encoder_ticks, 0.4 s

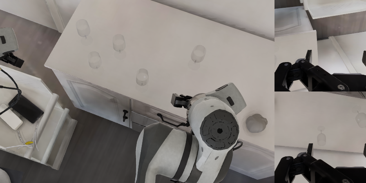R joints -4 -62 -7 -162 -2 127 -6, 351 -359 384, 47 2 -88, 1 100 3, 87. L joints -3 -38 -8 -154 11 132 1, 411 268 316, 31 17 -94, 23 94 25, 88. Camera 40 -246 1213, 35 7 -94, 20 -98 0
2006,1341,1966,208,2027,3493,1980,87,2018,1618,1960,291,2171,3552,2056,88

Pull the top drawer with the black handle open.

2006,1341,1966,208,2027,3493,1980,87,2030,1842,1802,358,2318,3607,1958,88
